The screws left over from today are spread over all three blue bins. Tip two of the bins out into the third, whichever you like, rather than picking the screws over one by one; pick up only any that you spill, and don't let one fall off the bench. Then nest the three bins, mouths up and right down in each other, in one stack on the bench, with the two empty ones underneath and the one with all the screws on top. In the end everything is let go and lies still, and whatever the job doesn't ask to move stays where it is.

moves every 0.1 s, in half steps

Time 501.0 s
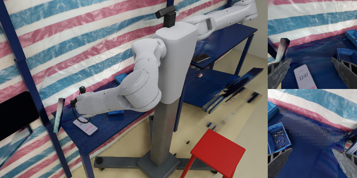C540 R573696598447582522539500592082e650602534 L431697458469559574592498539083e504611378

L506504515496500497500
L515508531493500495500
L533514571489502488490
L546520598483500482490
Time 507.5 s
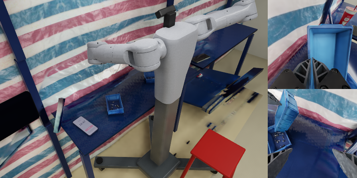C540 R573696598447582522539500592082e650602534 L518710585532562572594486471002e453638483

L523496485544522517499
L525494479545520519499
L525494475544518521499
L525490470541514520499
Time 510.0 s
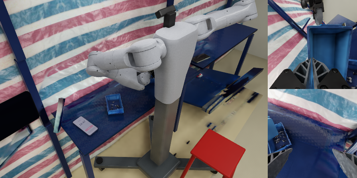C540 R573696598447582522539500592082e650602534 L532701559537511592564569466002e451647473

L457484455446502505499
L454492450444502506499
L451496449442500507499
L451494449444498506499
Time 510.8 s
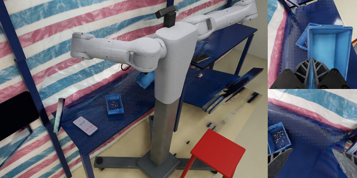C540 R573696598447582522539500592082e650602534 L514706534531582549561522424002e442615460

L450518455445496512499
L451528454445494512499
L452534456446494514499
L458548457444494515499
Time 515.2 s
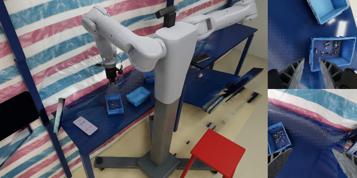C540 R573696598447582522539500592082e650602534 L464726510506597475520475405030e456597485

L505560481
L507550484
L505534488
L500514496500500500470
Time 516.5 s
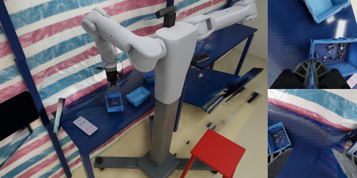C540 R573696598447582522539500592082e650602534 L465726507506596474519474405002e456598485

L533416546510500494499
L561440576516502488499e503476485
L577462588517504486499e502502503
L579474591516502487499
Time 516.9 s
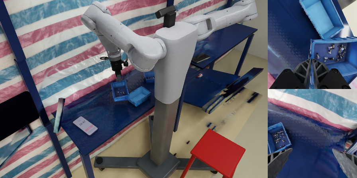C540 R573696598447582522539500592082e650602534 L476715521512598484517482403002e457592484

L579482593515502489499
L580484595513502490499
L579484593512502489499
L579484593514504488499
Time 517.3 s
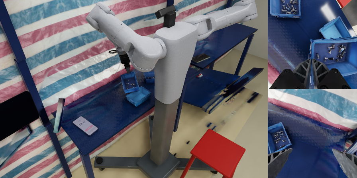C540 R573696598447582522539500592082e650602534 L491711540519598493515490402002e461595491

L581484592513504490499
L583484591513502490499
L581486592513502490499e524536539
L581486592512502489499e527540540
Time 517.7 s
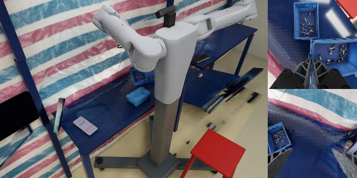C540 R573696598447582522539500592082e650602534 L506709558525597501513498401002e467600499

L586486592514502488499
L584484593514502488499
L583484591514502488499
L583486591514502488499
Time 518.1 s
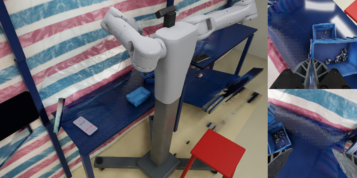C540 R573696598447582522539500592082e650602534 L522706577532594510512507401002e475607508

L585486590515502489499
L585484590515502489499
L578484582514502488499
L568486572512502489499e550552525
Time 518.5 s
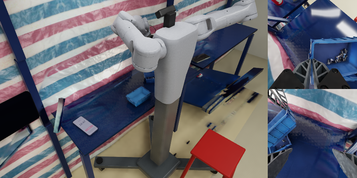C540 R573696598447582522539500592082e650602534 L536703594538590519511516402002e486614514

L548490549511502491499e527542512
L536492528509500491499
L516496512503500494499
L506496506
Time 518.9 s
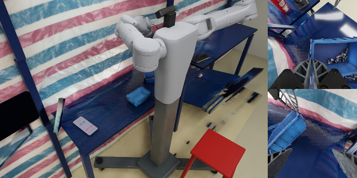C540 R573696598447582522539500592082e650602534 L542702599542588523512520403002e489619516

L503496501
L504496500
L504498500
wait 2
L501496497505500497499
L499494494509500495499
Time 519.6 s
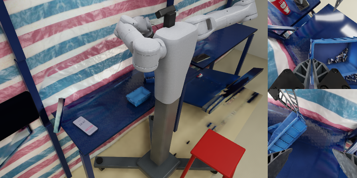C540 R573696598447582522539500592082e650602534 L543702599544586525512522403002e486619515

L488488484520502487499
L483482478532504480499
L475484464536502475499
L476486456538502474499
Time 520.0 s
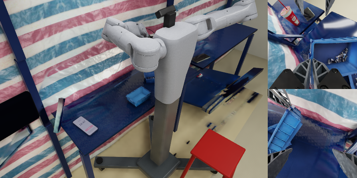C540 R573696598447582522539500592082e650602534 L540698595556571543514543411002e470619506

L475494452536502475499e412538425
L474500453533502477499e428544428
L476498456530500476499
L477496458529500479499
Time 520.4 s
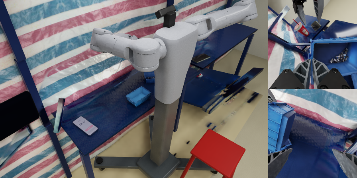C540 R573696598447582522539500592082e650602534 L536696588567547558521562425002e457627492

L476500456528500480499
L476500456528498480499
L474504457529498482499
L476506456529498482499
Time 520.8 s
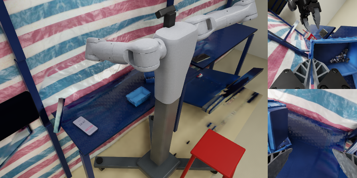C540 R573696598447582522539500592082e650602534 L531694580571523566530574441002e451634482

L474510457529496482499
L476510456528496480499
L475514459526496481499
L474516462527496483499
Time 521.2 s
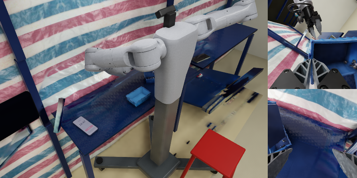C540 R573696598447582522539500592082e650602534 L527694572572498569542581458002e450644474

L480516472518496488499
L486514483509496492499
L492504493505498497499
L495504498
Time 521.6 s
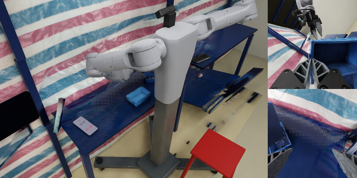C540 R573696598447582522539500592082e650602534 L525696569571490570546581465002e451649471

hold
hold
hold
L499492498498500505499
L501484497496500509499
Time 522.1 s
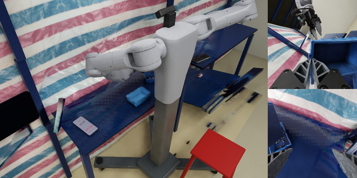C540 R573696598447582522539500592082e650602534 L525695569571493570544582464002e450647471

L501474486487500526499
L501472474481500540499
L500470459477504549499
L500478452475506553499
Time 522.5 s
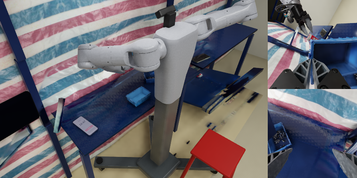C540 R573696598447582522539500592082e650602534 L525693563569525569519585451002e445631466

L498490446475508553499
L498498446475510553499
L497504445473512554499
L499502445471514555499
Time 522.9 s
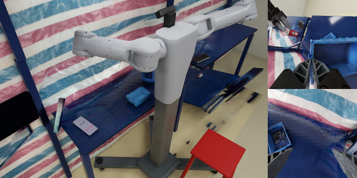C540 R573696598447582522539500592082e650602534 L523694552555562555484573434002e444614466

L503508443470516553499
L501514444469518552499e531434556
L500524443468520550499e540444567
L499530445468520550499
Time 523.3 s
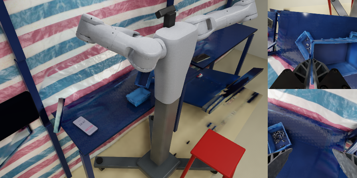C540 R573696598447582522539500592082e650602534 L522699540532589532454544423002e451601478

L497542442466522549499
L496548443465522547499
L492556445462520547499
L489562444461522545499
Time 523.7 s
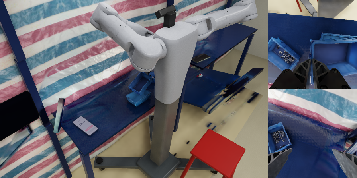C540 R573696598447582522539500592082e650602534 L521709528503600503434504425002e465597496

L491564455464520538499
L494564460466516533499
L498548476476510523499
L500532488486506512499
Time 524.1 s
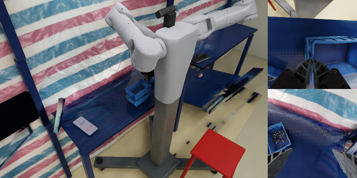C540 R573696598447582522539500592082e650602534 L520719522483597484429477433002e480602509

L500516496494502506499e506528510
L498506497e495520503
hold
hold
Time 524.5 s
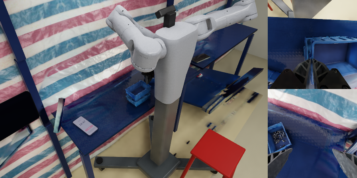C540 R573696598447582522539500592082e650602534 L520721521481597483429474434002e480605511

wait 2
L502508499
L504516500
L503520498
L502520499e492532502
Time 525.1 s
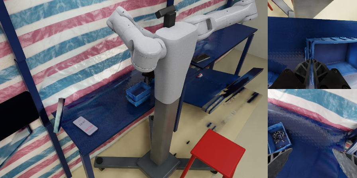C540 R573696598447582522539500592082e650602534 L520723521481597483429474434002e481608511

L501520497e489536501
L504522495
L502520499
L499520498
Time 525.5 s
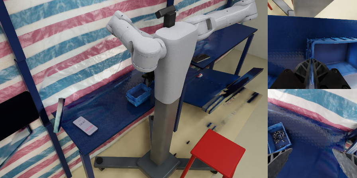C540 R573696598447582522539500592082e650602534 L521727521481597483429475434002e480613511

L501520497e496530500
L499522498e492534498
L503514496497498499521
L501504497498498501521
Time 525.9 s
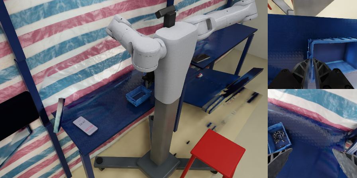C540 R573696598447582522539500592082e650602534 L521730521481597482430474434013e479617511

L500500500500500500515
hold
hold
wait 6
L503486501
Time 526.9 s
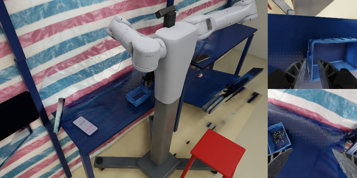C540 R573696598447582522539500592082e650602534 L521730521481597482430474434021e478616511

L505470504
L503440521502506495500
L499418535504514486500
L489430563510524476505e448460460
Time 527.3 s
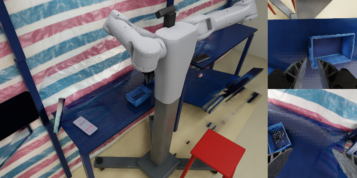C540 R573696598447582522539500592082e650602534 L522718526487598485422480440022e475610508

L483450580511530471505e444478458
L477474593513530470506
L475484603516530471500
L474502606517532470505
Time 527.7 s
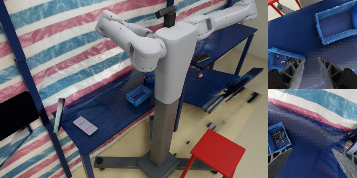C540 R573696598447582522539500592082e650602534 L519713544506600495408504462029e467609502

L480516607519532469500
L486530581516528475500
L491538558515524478500
L499536531508514486500
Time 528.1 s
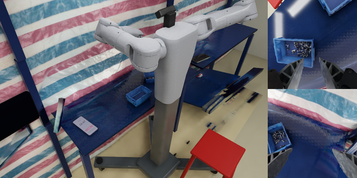C540 R573696598447582522539500592082e650602534 L517719559524597503404524484031e464617501

L499532514503502494500
L503518505
L500508500
hold
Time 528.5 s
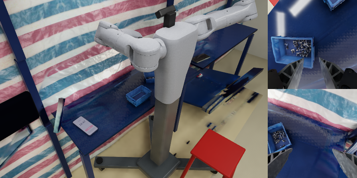C540 R573696598447582522539500592082e650602534 L517721561526597504405526485031e464620501

hold
hold
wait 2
L503516501
L504532500
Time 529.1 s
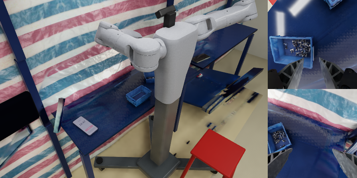C540 R573696598447582522539500592082e650602534 L517723561525597504405526485031e464622501

L511552499498502501500
L516564500
L515552498
L511534499
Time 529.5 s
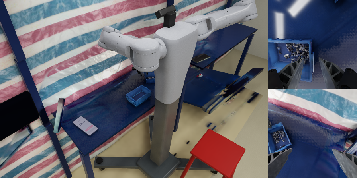C540 R573696598447582522539500592082e650602534 L519734561525597503404525486031e467628503

L504514503500500500468
L501504502500500500468
L500500500502500499482
hold
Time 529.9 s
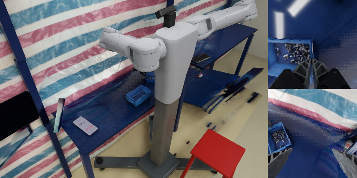C540 R573696598447582522539500592082e650602534 L520735561525597504404526486002e468629503

hold
hold
L500484500
L500470500
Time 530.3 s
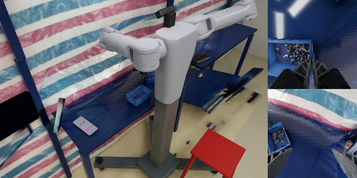C540 R573696598447582522539500592082e650602534 L520734560525597503404526486002e467628503

L499432503
L499402503500498500499
L485414469503486501499
L466442432503476501499
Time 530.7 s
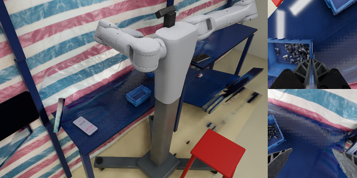C540 R573696598447582522539500592082e650602534 L518719556525597505406525479002e462618498

L455474399500474500499
L454488397500476500499
L456496392500476500499
L455496395502476499499
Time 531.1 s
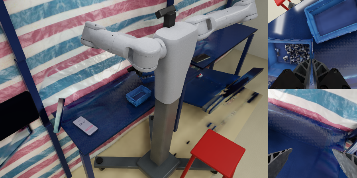C540 R573696598447582522539500592082e650602534 L509717536523597510411525462002e449613480

L456496392500476500499
L456496392500474500499
L458496393500474500499e469502371
L458496393499474498499e478506359
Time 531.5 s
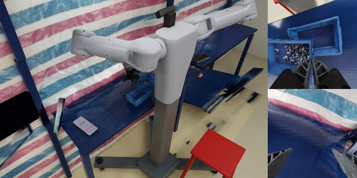C540 R573696598447582522539500592082e650602534 L500717514521597513419525447002e442612458

L467496404501474497499
L469496416502474499499
L482496444502480499499
L491498468501486497499
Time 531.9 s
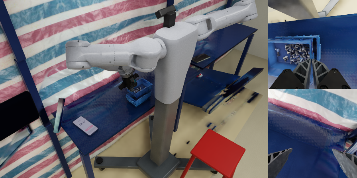C540 R573696598447582522539500592082e650602534 L495717499519597516428525436002e442614436

L497498490502494499499
hold
L501496502
hold
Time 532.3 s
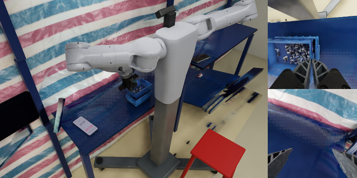C540 R573696598447582522539500592082e650602534 L495717498519597517429526434002e443614434

hold
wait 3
L500508500
L501516497
L503514496
